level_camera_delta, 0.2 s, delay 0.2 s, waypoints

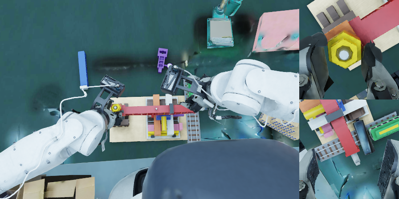R 112 735 213, -37 90 20, 37 -6 93, 62. L -116 850 191, 23 87 44, 88 0 -48, 31. Camera 1050, 0 97 26, 100 0 0

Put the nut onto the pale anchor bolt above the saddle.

R513496501500500500501 L500499500500500500494
